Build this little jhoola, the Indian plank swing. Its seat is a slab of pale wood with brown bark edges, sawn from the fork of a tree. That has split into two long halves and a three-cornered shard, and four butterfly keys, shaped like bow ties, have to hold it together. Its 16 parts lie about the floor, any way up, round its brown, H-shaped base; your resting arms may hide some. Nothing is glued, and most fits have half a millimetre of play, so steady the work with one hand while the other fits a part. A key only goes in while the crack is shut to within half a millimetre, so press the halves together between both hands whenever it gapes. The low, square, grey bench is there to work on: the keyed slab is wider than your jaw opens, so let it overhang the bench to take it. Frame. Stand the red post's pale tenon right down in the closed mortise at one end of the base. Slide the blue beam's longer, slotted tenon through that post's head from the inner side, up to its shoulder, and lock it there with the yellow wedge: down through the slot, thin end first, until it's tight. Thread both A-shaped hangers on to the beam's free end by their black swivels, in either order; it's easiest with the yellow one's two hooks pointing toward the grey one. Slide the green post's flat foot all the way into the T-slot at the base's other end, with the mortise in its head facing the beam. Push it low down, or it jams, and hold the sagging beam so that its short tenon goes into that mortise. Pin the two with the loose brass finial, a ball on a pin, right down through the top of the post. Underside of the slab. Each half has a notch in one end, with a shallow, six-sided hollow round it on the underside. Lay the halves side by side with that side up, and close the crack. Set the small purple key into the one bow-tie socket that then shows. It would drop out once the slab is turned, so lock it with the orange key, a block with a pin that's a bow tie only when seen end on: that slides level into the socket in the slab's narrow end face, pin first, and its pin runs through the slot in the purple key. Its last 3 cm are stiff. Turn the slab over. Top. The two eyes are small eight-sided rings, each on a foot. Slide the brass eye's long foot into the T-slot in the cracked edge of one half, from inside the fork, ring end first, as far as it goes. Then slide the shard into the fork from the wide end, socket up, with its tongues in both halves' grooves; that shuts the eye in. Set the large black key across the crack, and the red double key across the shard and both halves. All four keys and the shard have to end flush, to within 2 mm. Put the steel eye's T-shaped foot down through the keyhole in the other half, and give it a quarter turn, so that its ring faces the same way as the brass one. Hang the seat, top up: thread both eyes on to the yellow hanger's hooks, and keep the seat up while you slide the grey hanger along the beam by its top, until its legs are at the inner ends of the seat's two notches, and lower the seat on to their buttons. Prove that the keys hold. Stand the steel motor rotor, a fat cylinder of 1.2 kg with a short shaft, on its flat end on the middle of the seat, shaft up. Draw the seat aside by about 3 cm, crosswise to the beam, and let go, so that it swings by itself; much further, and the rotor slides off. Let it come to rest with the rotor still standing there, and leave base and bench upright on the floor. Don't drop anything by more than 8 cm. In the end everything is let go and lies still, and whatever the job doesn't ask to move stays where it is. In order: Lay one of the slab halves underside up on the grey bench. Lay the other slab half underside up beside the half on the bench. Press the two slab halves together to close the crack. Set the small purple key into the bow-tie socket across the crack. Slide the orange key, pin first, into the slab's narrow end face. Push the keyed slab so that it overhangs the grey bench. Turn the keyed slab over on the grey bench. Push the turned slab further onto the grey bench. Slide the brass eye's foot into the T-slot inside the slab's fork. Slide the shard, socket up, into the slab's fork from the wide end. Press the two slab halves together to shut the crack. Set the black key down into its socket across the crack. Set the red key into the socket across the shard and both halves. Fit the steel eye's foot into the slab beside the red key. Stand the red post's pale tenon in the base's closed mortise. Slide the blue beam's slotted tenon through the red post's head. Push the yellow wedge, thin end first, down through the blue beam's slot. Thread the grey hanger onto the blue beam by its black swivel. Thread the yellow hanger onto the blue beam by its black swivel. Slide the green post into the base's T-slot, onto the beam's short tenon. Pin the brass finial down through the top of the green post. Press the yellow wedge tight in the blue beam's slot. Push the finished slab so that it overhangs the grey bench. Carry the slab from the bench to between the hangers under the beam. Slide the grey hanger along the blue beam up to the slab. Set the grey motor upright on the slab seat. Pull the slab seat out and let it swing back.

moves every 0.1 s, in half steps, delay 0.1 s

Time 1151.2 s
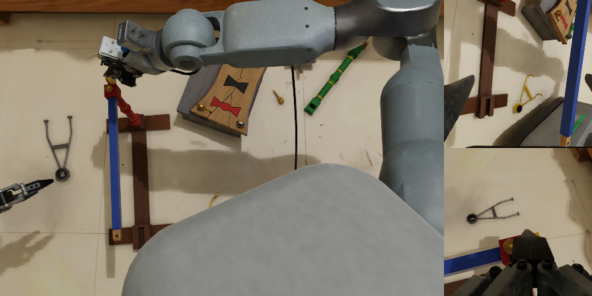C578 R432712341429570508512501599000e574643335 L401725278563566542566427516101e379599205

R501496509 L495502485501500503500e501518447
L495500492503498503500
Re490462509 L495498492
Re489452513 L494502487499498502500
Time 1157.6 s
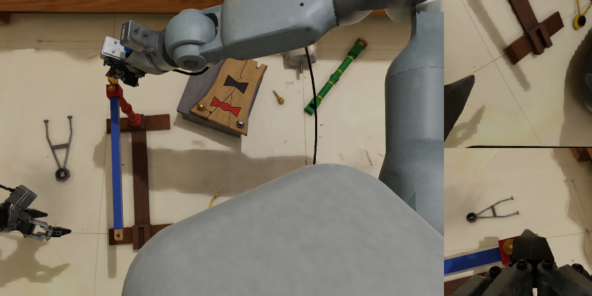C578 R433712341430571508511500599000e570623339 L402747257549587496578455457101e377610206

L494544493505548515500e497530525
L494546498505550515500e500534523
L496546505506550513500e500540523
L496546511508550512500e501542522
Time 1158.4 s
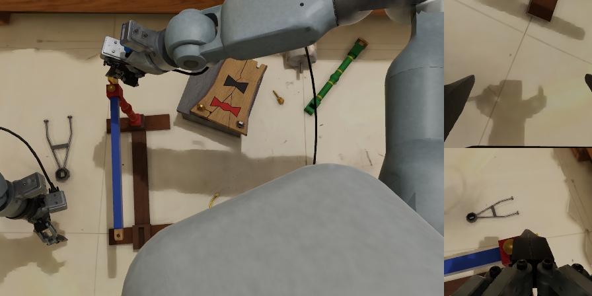C578 R433712341430571508511500599000e570623339 L396766258517596480536475410101e377625214

L503542537511544511500e508552507
L506542541513542511500e509552503
L504540542513540511500e511552500
L507536543513540511500e512554496
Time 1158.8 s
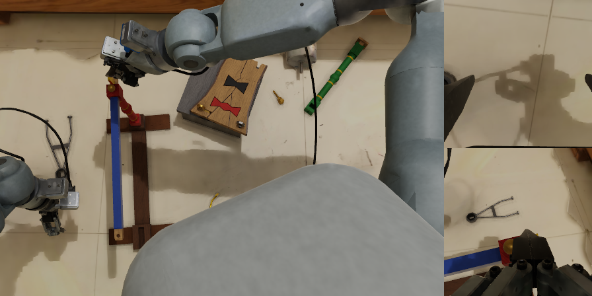C578 R433712341430571508511500599000e570623339 L394774266501599486506486401101e379635215

L506532547513536511500e515554495
L507528545513532511500e516552491
L505526544512530513500e517550489
L504522540512528513500e518548485
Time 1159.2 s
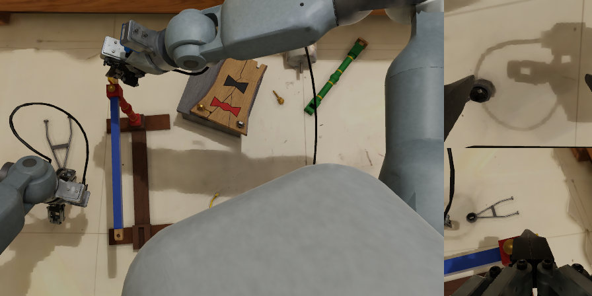C578 R433712341430571508511500599000e570623339 L393780275488599496481494402101e382645213

L504520540513526511500e519548484
L499516536510524512500e518544479
L498512533510522512500e520542480
L496510528510518512500e518538479
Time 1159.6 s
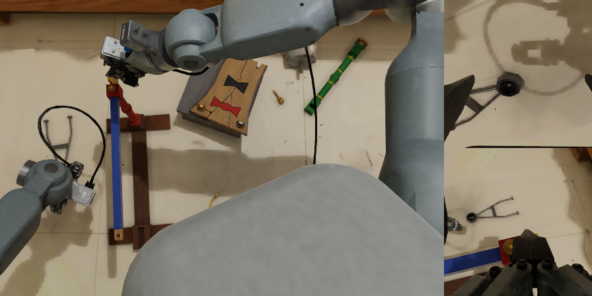C578 R433712341430571508511500599000e570623339 L392783284478597508462499407101e385654210

L492508522510516514500e519536477
L494506521508514514500e518534479
L494504517507512511500e518530479
L491500514507510511500e517526478
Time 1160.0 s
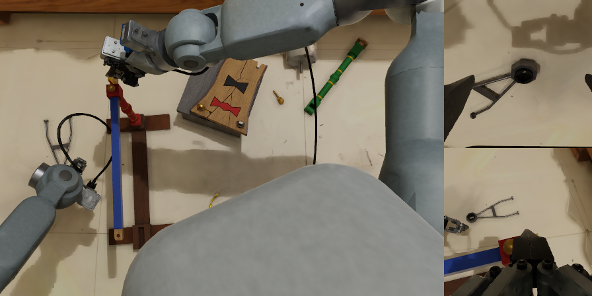C578 R433712341430571508511500599000e570623339 L389784289469594518451500413101e389661206

L488500510507510511500e517524478
L491500507505508510500e516522480
L492500504503506510500e514518484
L492500504502504507500e511514487
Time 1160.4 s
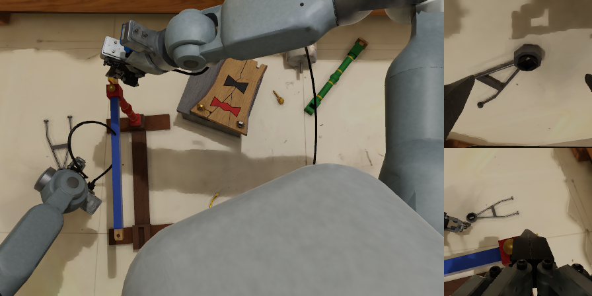C578 R433712341430571508511500599000e570623339 L386784291463590524445499416101e392665202

L495500502502504505500e509512488
L495498502e507508492
Le504504495
Le503504499
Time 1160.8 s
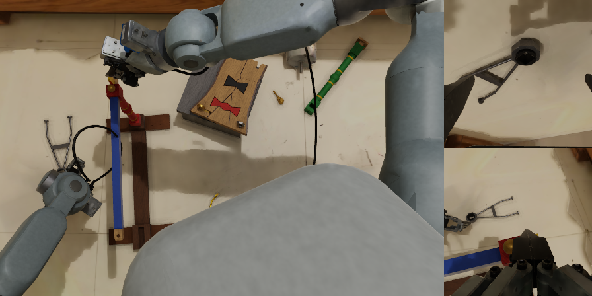C578 R433712341430571508511500599000e570623339 L384783291460588525443498418101e393667200

hold
hold
hold
hold
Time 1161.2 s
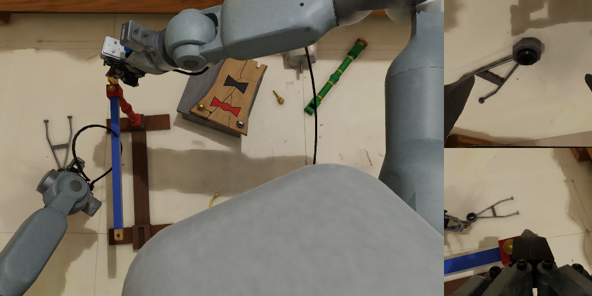C578 R433712341430571508511500599000e570623339 L384783292460588526443498418101e394668200

hold
L490522505499500502475
L481542510499500502475
L476550508500500500467
L472542507499500502480
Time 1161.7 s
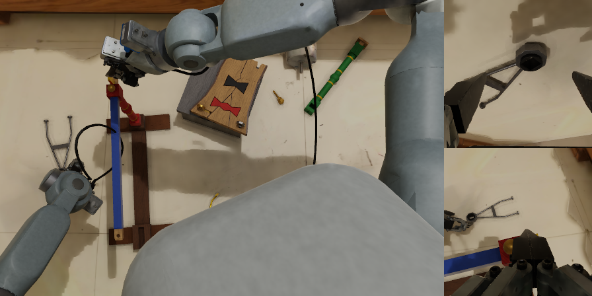C578 R433712341430571508511500599000e570623339 L383788293461588526443499418078e395670202

L478526502499498502489
L485522505500498500489
L485520505500500500491
L486520503499500502493
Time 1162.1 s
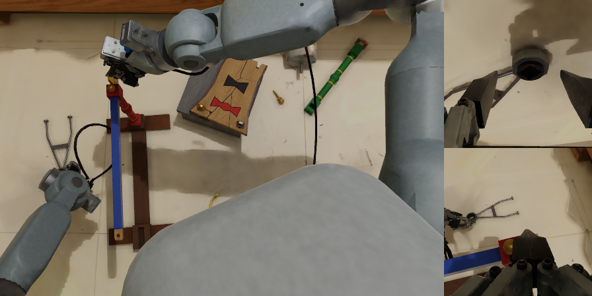C578 R433712341430571508511500599000e570623339 L380794295460588526443499418059e397673204

L489514500
L492512504
L490510505
L490512505
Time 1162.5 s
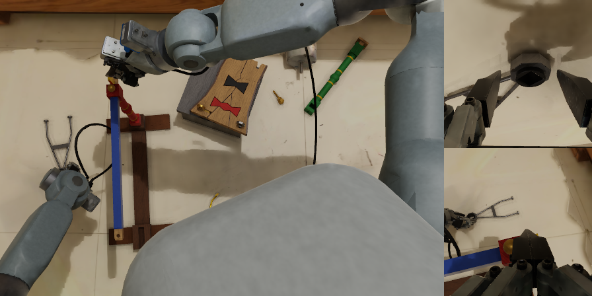C578 R433712341430571508511500599000e570623339 L379797295460588526443498418055e398674206

L489514502
L491512501
L494506500500500500495
L496502500500500500495
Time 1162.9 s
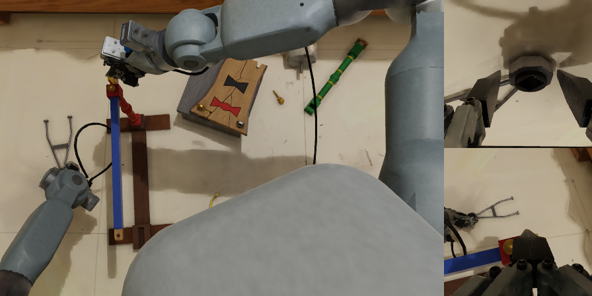C578 R433712341430571508511500599000e570623339 L378799296460588526443498418055e399675207

hold
hold
hold
hold
L500500500500500500460
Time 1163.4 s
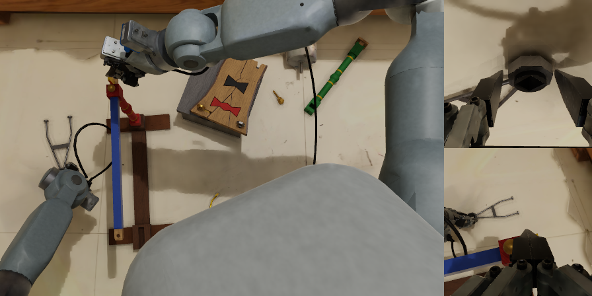C578 R433712341430571508511500599000e570623339 L377799296460588526443498418051e399675208

L500500500500500500460
L500500500500500500460
L500500500500500500461
L500500500500500500461
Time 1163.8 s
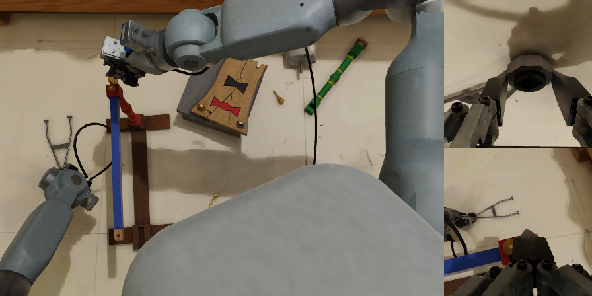C578 R433712341430571508511500599000e570623339 L377799296460588526443498418040e399675207

L500500500500500500461
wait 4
R504502489506496502530 L500470500
R507504475509492505530 L500440500
R508506478506494502524 L499448504
R510510478507496503537 L509448499502494494490
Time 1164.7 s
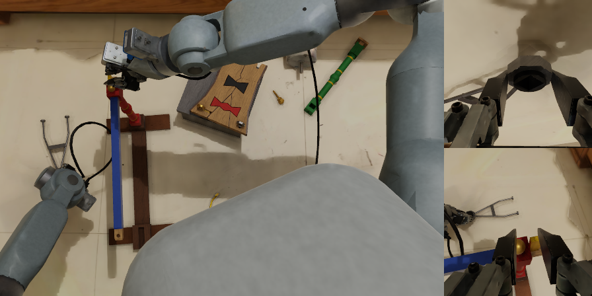C578 R433712338428569508508496600025e571624339 L377793295459588526443498418040e396672205

R510510474511492506532 L519440484502488488490
R513514464509490505522 L514434486504490489490
R516516463511490506537 L520438482503488486490
R514514456514488507532 L527440474503482482490
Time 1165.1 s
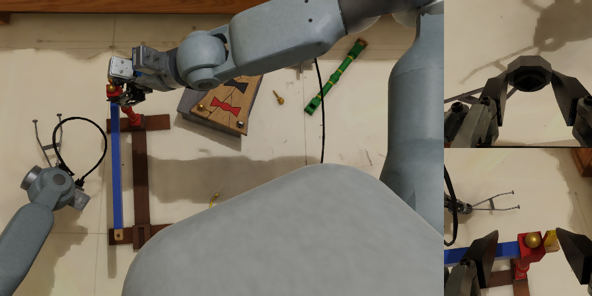C578 R434712333424565509503489599063e573625339 L379782292464590523450503414040e392666199

R518518451512488507522 L524438475504482482490
R516518446512488509518e520532492 L522436474504484484490
R517520444513488511512e522538491 L526436471504482482490
R518520441511488511509 L522438474504482482490
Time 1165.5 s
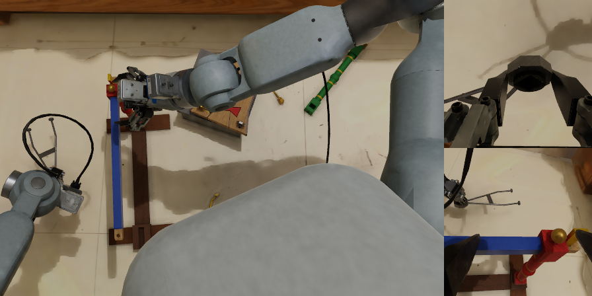C578 R436715324419558509495478597095e575629338 L384771286474594521463510408040e389657192

R519520439510486512500 L522438474504484484490
R519520437512486515500 L526438471504482484490
R521526437512488513500 L523440472502484484490
R522524436512488513500 L523438472503484482490
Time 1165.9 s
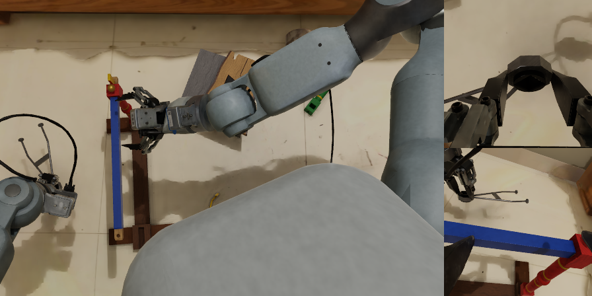C578 R439717312413548506489467594101e578634336 L389759280483597520477516404040e386647185

R521522433512486515500e516546485 L521436472504482482490
R521524433510486514500e517548483 L519440471504482484490
R521524437508488514500 L524440470502484484490
R520522439510486514500 L524438470502484484490
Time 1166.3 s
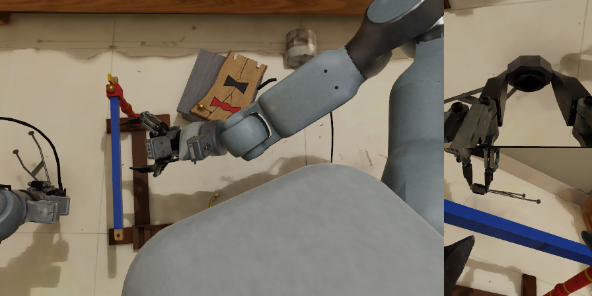C578 R442720299407537501484457589101e579642334 L394747273494598520493520402040e384632179

R520524441510486514500 L519440471504484484490
R519526439512486515500e504544482 L523444468504482482490
R519526432513484518500e504550478 L527446463503478482490
R518522447508488514500 L523460468501484485490
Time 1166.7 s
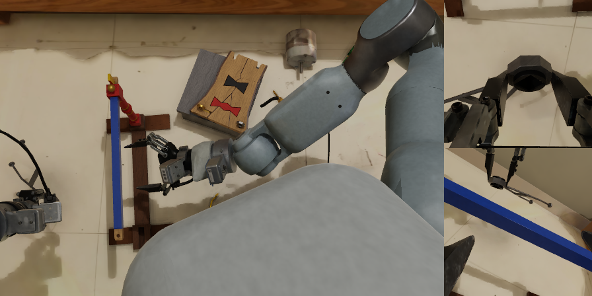C578 R445722287404526493480447583101e579649331 L399735268504597523510522403040e384614175

R517524449510486512500 L527468467500484483490
R516520440515482518500 L536468462501480479490
R516522452508486512500 L521476472500486487490
R516524452509484510500 L526482469502484484490
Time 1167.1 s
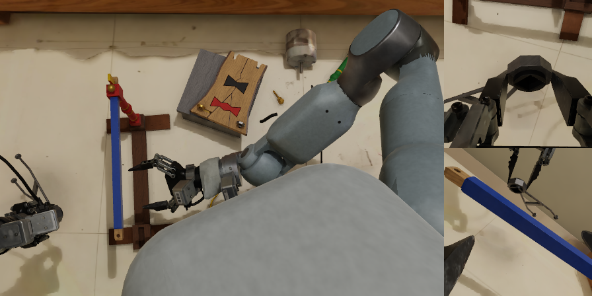C578 R448725275402515484478439576101e578656329 L405728261514596525525521406040e387598173

R515518442515480518500 L538480467505476476490
R513520458510486512500e500530483 L522488470499484485490
R515524459509486510500e501530481 L528494472499484485490
R515518448515480518500 L539490470504478478490
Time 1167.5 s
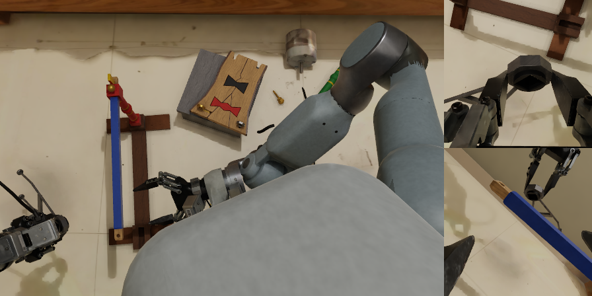C578 R451728265404507473476431568101e575661326 L411725256522593529540519410040e390589172

R510516463508486512500 L543496454501474475490
R505514491 L545498455502472473490
R501506503 L545500459502472473490
L544502457502474473490
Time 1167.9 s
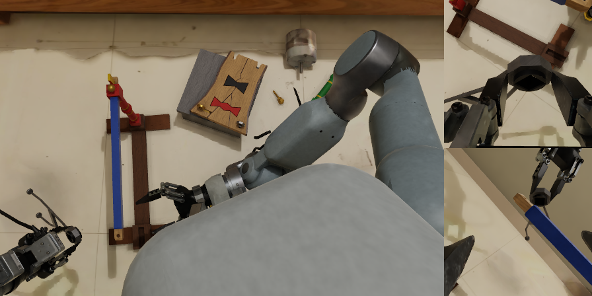C578 R452730259406502466476426563101e574664325 L419724250533587537559512420040e393583172

L545502459502474473490
L541502458502472473490
L537502463502472473490
L534506466501472475490
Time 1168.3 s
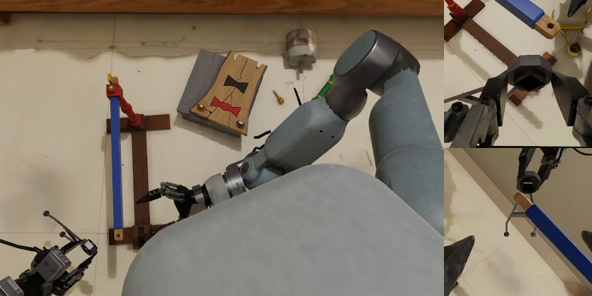C578 R452730259406502466476426563101e574664325 L428723243541578547575501434040e393582172

L531506473502472473490
L531506475502472473490
L525508479502474473490
L525506484502474473490
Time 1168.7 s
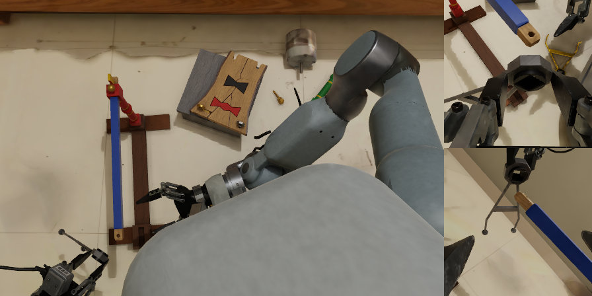C578 R452730259406502466476426563101e574664325 L434724239545568558585486450040e391585173

L519508488502472473490
L518508492502472473490
L517510496502474473490e491546490
L513508500502474473490e491546490
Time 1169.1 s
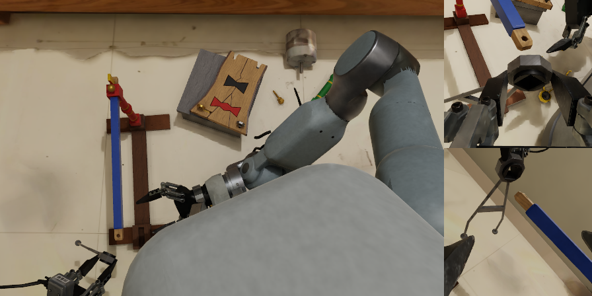C578 R452730259406502466476426563101e574664325 L438724238544558569590470467040e388593174

L508508507503474474490
L511508506503474474490
L511508504502474473490
L510506508503472474490
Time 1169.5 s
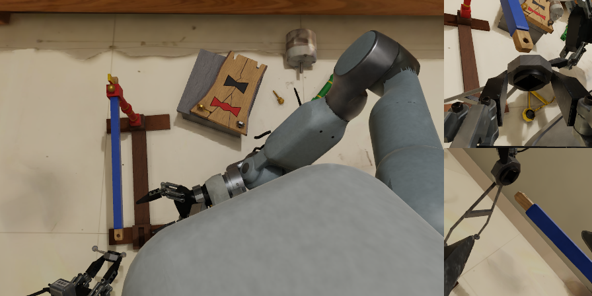C578 R452730259406502466476426563101e574664325 L440726239541548578587452484040e387603171

L508506512505474474490
L510506512506472472490
L508504512505480481490e534538444
L508504512503480480490e526540459
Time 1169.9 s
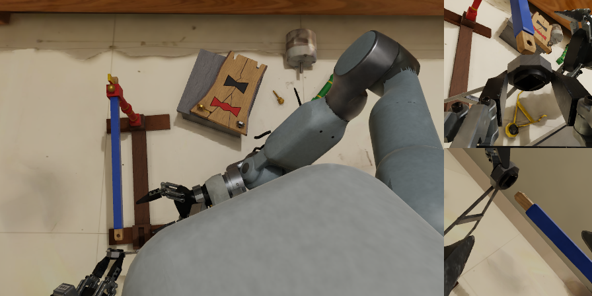C578 R452730259406502466476426563101e574664325 L442727241534540585579439497040e390612163

L508504514505474476490
L507502509504484484490
L506502502502496494490e528510466
Le521500472
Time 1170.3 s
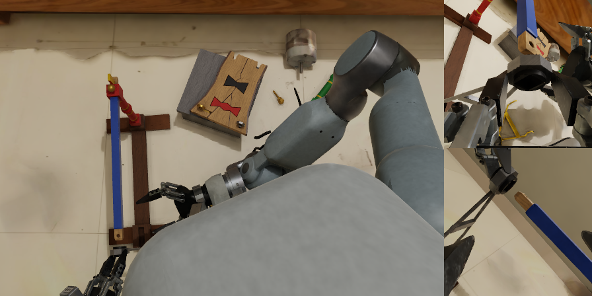C578 R452730259406502466476426563101e574664325 L444728242528535590571429505040e394618157

L495498502
L497496503
hold
hold
